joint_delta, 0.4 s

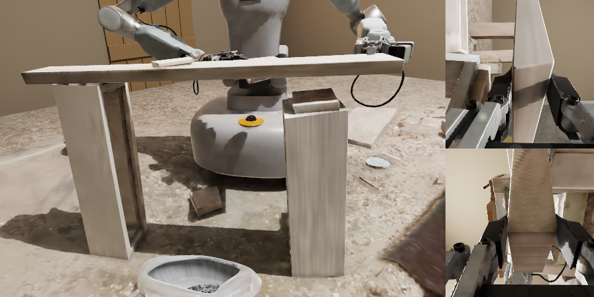R joints -47 24 -61 128 120 30 -36, 242 12 487, 64 77 6, 2 6 -100, 42. L joints 104 -55 -51 -123 -127 11 9, 432 319 527, 97 -25 1, -2 -2 100, 28. Camera 1198 171 643, -89 -23 -40, -23 97 -5

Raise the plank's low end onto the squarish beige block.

R494500506500498498502467 L507504480476495495485484
